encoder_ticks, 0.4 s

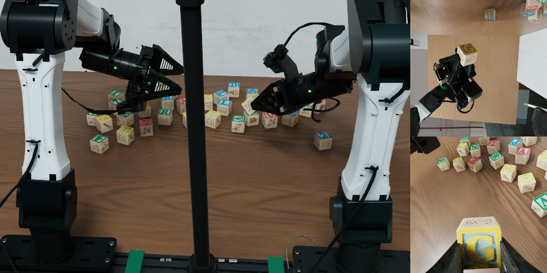R joints 4 90 47 -10 -53 -31, 340 -96 154, 32 80 -50, 84 -48 -23, 30. L joints -3 107 73 -42 73 -104, 357 77 194, 4 -96 -28, 100 4 -1, 93. Camera -615 -44 695, 83 5 -55, 7 -100 0
2095,3074,2587,1932,1451,1698,30,2012,3261,2873,1565,2881,867,93

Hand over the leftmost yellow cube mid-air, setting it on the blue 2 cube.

2076,3029,2633,1790,1651,1724,19,2021,3254,2863,1575,2874,854,93
